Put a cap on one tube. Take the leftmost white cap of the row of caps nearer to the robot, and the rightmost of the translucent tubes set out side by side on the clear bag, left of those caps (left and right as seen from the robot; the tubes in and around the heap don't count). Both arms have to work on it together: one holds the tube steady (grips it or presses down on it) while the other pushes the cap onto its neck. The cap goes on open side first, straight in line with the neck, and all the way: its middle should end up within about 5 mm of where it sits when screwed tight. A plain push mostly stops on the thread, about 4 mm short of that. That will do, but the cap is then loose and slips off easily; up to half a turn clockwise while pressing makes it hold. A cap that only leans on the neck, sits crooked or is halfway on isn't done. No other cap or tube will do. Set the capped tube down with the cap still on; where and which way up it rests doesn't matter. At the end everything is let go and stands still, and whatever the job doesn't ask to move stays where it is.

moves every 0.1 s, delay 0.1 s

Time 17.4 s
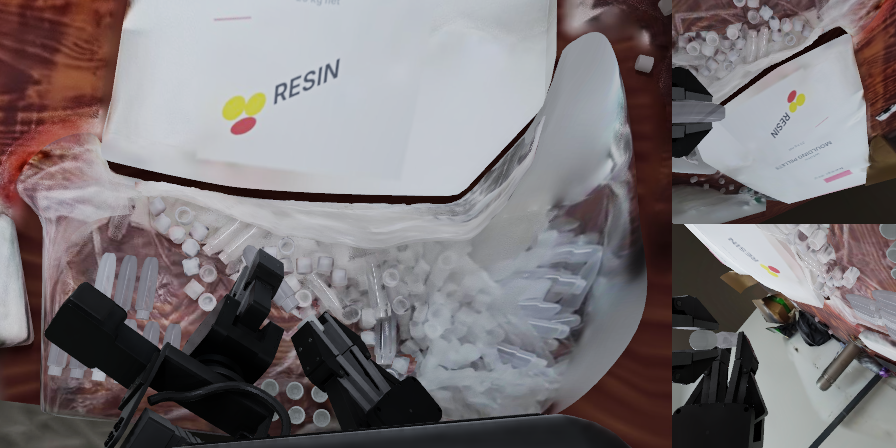C576 R493681273437500577450424459018e583645175 L481681286518562576555429545019e449646161

R495500505e502505510
R495500504e504505510
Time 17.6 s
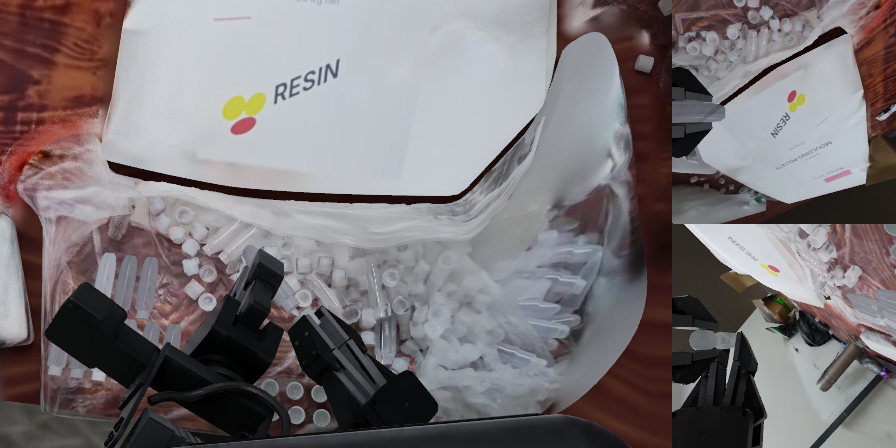C576 R492681274437500578450423460018e582646176 L481681286518562576555429545019e449646161

R495500503
R495500504
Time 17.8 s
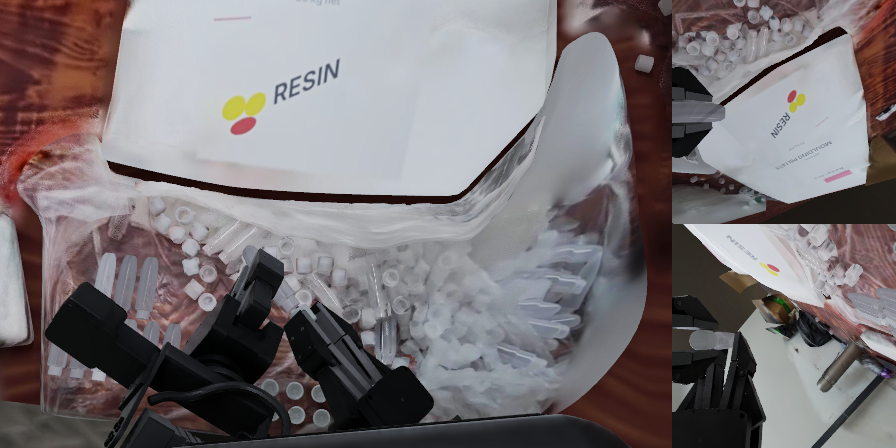C576 R491681275437500577450424459018e583647178 L481681286518562576555429545019e449646161

R496500505
R496499505
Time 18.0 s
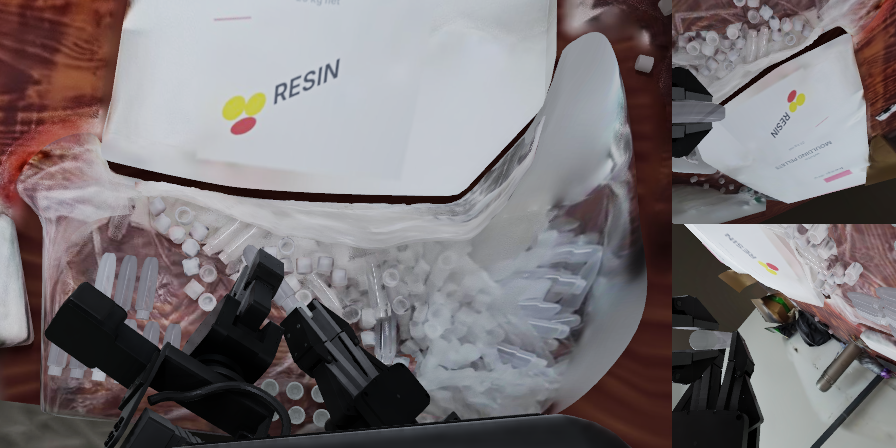C576 R490681276436500577450424459018e582647179 L481681286518562576555429545019e449646161

R495499505
R496499504e503504510
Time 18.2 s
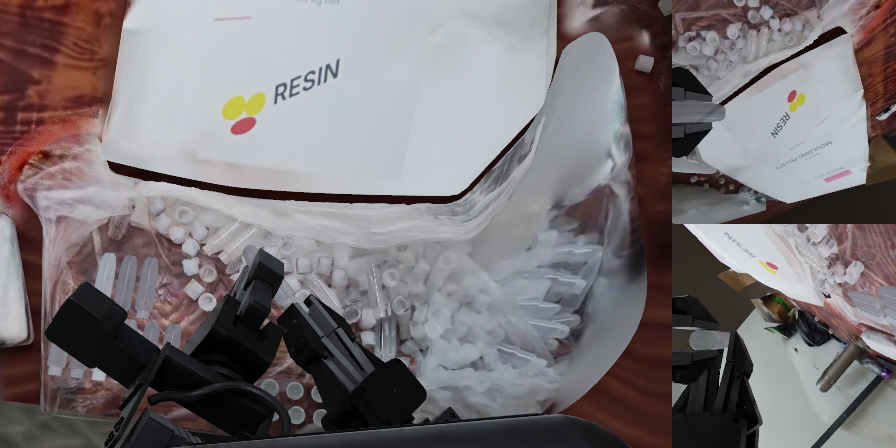C576 R489681277436500577450424459018e582648180 L481681286518562576555429545019e449646161

R496500505e504505511
R495500506
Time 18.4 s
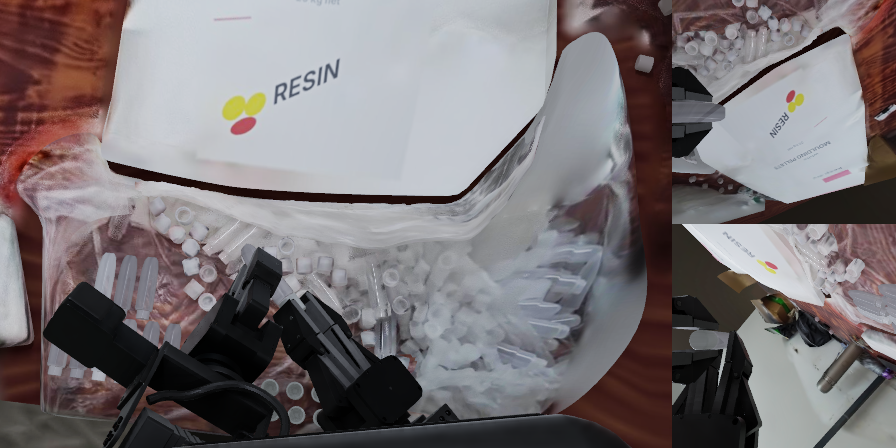C576 R488681277437500577450423460018e582649181 L481681287517562576555429545019e449646161

R500500500 L503500498
R500500500 L505500498
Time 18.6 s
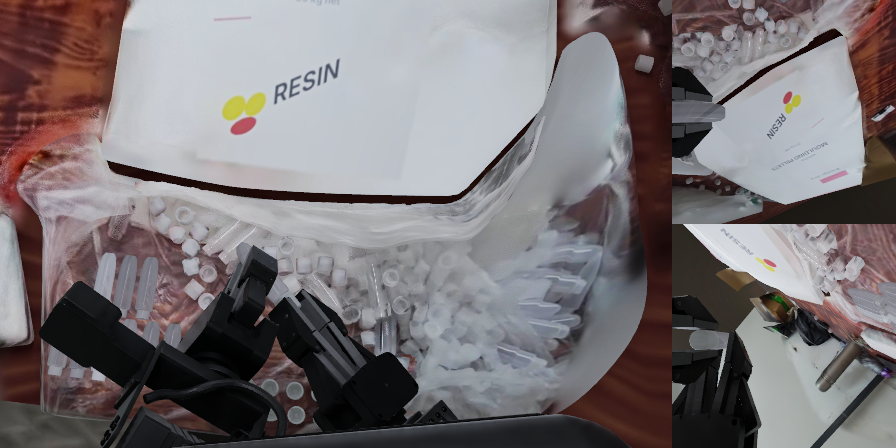C576 R488681278436500577450423459018e582649182 L480681287516562577555430545019e449646161

L505501497
L504501498
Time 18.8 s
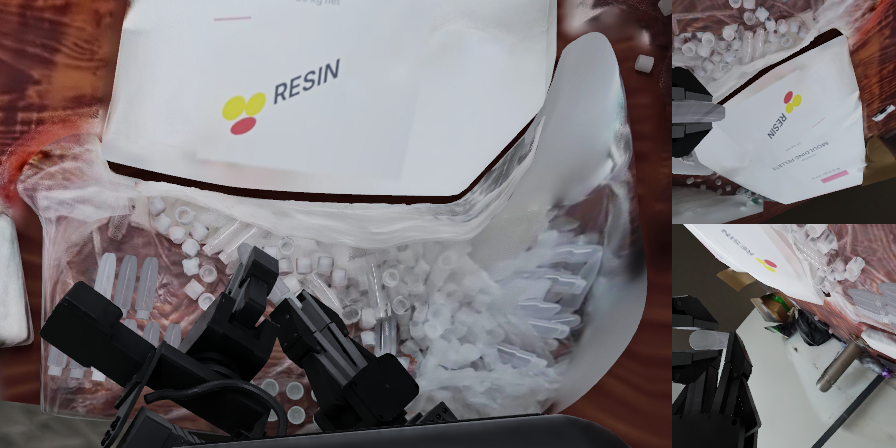C576 R488681277436500577450423459018e582649182 L480681287517562577555430545019e449646161

L504500498
R499500501488500514490 L504500498
R500500501476500529490 L504501498
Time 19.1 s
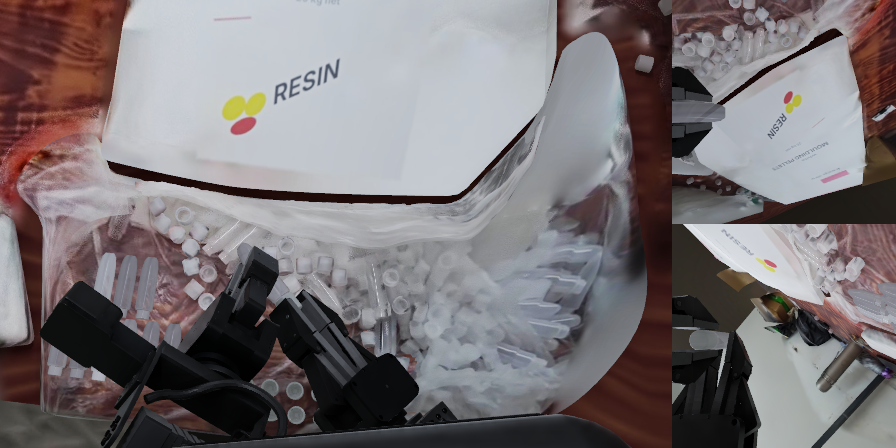C576 R488681277436500577457417465018e582649182 L480681287517562577555430545019e449646161

R500499500473500534490 L505500498
R501499500473500534490 L504500498
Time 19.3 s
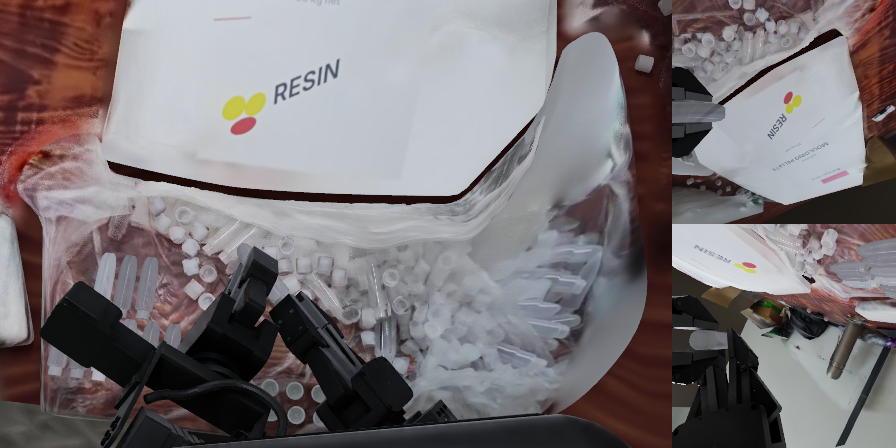C576 R488681278436500577474406479018e582649182 L480681287517562576555430545019e449646161

R500499501473500534490e505500504 L503500499
R499499501473500533490e505501506 L502500499
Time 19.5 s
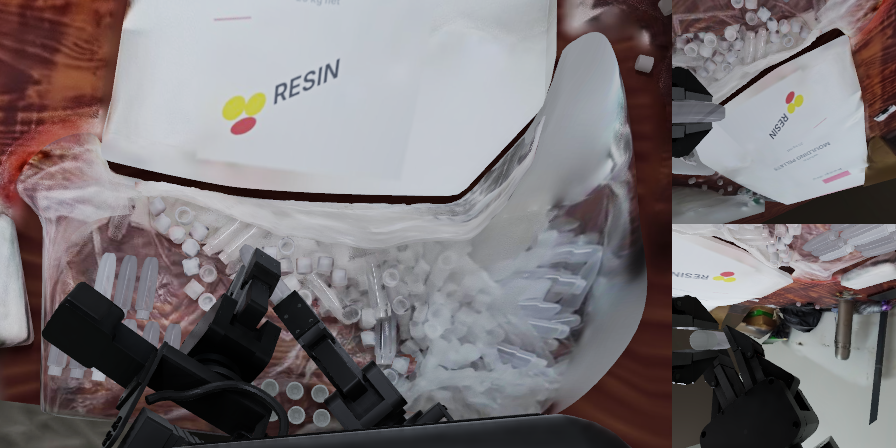C576 R488681278437500577499400500018e582649182 L481681286517562576555430545019e449646161

R498499502473499533490
R499499502473499534490 L503500499
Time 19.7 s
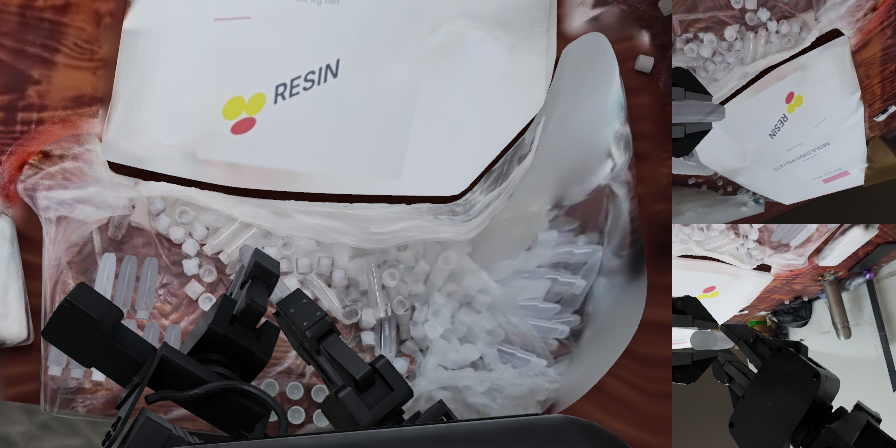C576 R487681278436501577530408526018e583649183 L480681286517562576555430545019e449646161

R501499500474500534490 L503500499
R501499500473501533490 L504500499
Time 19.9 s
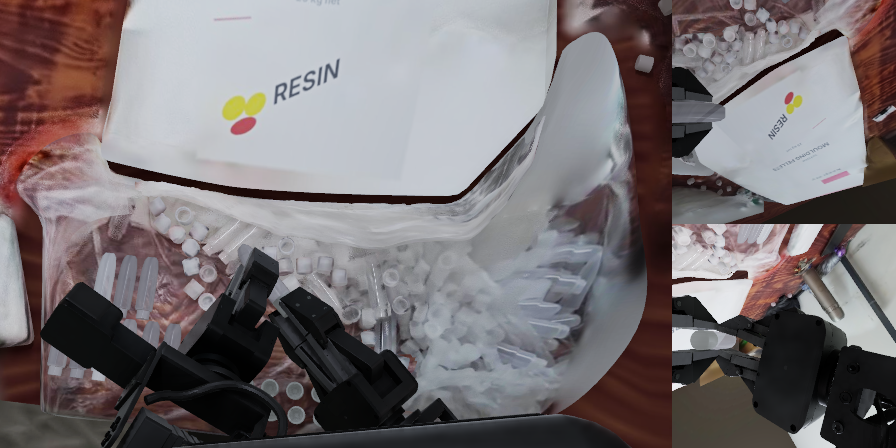C576 R487681278436500577551425543018e583649183 L480681286517562576555430545019e449646161

R500499501473500533490 L503500499
R499499501473500534490e498503505 L502500499
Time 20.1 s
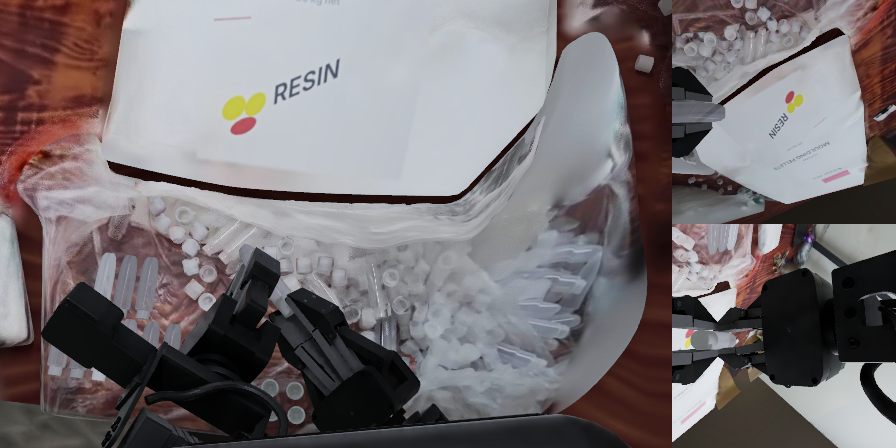C576 R488681278436501577563443553018e582649183 L480681286517562576555429545019e449646161

R500500500500500500490 L502500499
R500500500500500500490 L502500499
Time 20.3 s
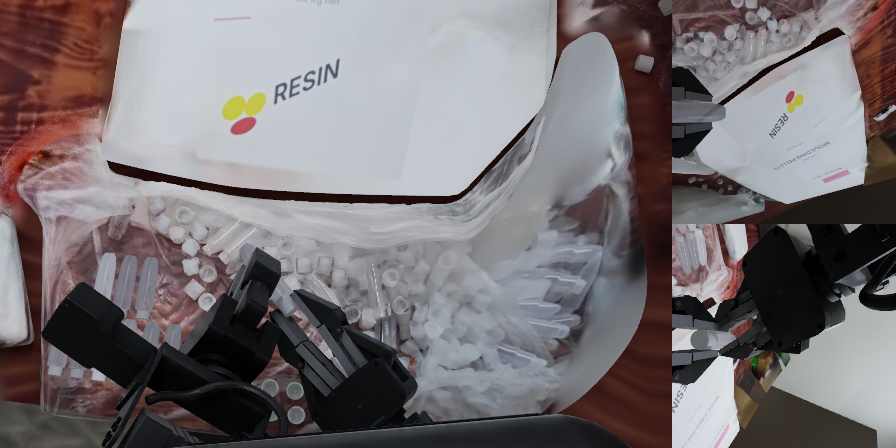C576 R488681278436500577571461559019e582650183 L481681286517562576555430545019e449646161

R500499500493500509490 L502500499
R500500500496500505490
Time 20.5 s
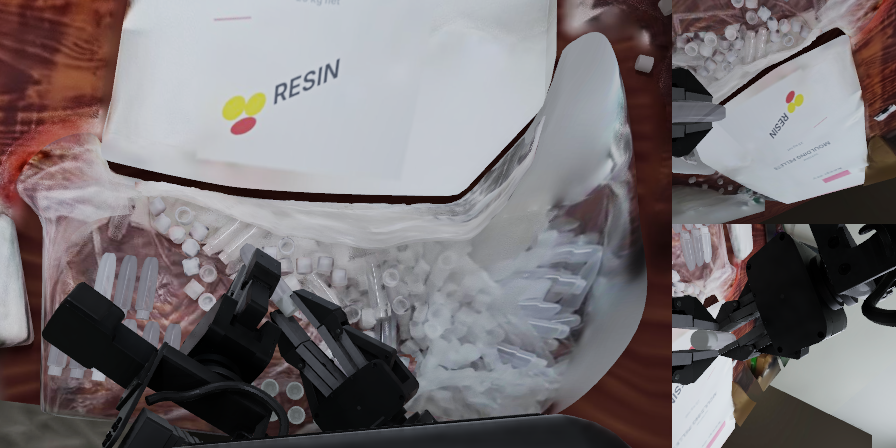C576 R488681278436501577571463559019e583650184 L481681286517562576555429545018e449646161

hold
hold
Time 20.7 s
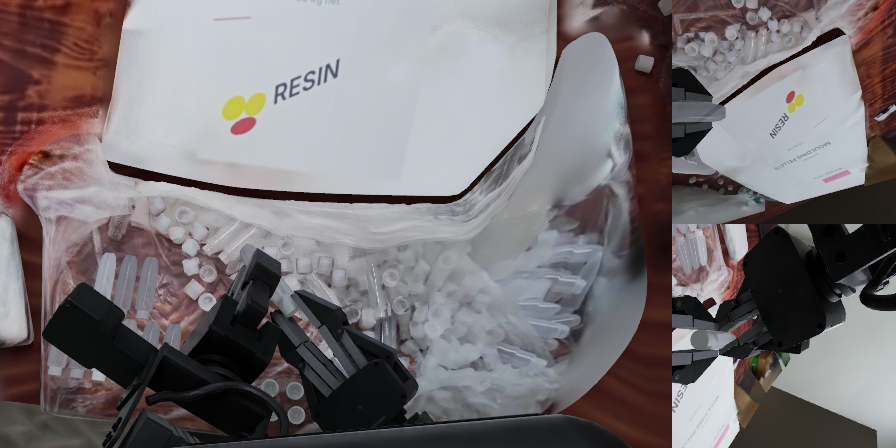C576 R488681278436501577572466560019e583650184 L481681286517562576555429545018e449646161

R499500500500500500514
R499500500500500500512
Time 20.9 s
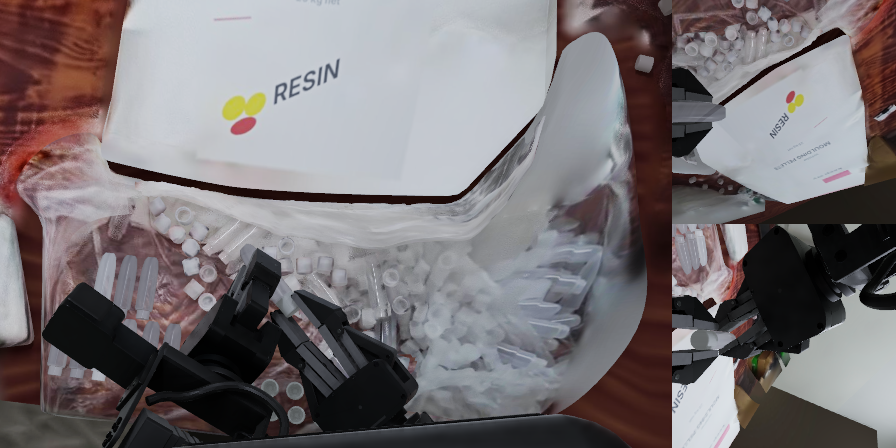C576 R488681278436501577572466560019e583650184 L481681286518562576555429545018e449646161

R500499500500500500509
R500500500 L496500502
